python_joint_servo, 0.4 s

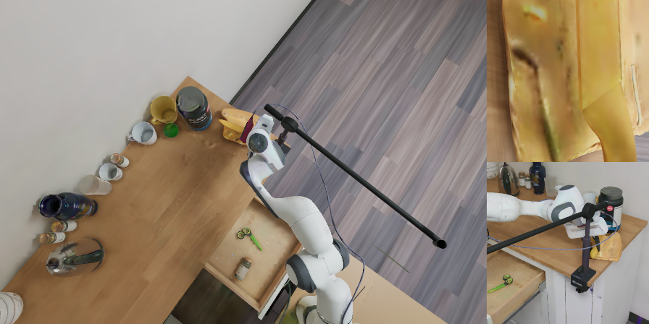R joints -45 52 18 -57 -31 128 12, 687 -524 73, 17 -36 -92, 18 -91 39, 29. Camera 525 -169 1230, 12 -17 -98, -81 -59 0
arm.servo_j([-0.779, 0.911, 0.310, -0.988, -0.542, 2.230, 0.211])
arm.gripper.move(0.029)

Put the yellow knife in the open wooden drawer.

arm.servo_j([-0.730, 0.611, 0.262, -1.440, -0.571, 2.283, 0.577])
arm.gripper.move(0.000)
